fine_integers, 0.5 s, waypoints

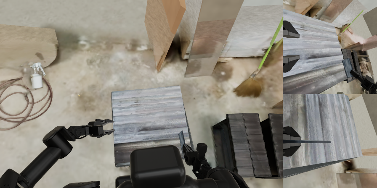R 225 -220 110, 72 22 -66, 4 -96 -28, 5. L 356 190 260, 22 -75 -63, -94 0 -34, 38. Camera 59 34 1376, 39 -2 -92, -10 -100 -2
22463,-21951,11020,-26338,1084,-11339,512,35639,18961,26002,16564,-19448,11211,3767

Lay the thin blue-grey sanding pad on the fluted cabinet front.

37952,-10200,10259,-21504,2705,-8941,0,35636,18956,26004,16556,-19444,11210,3796
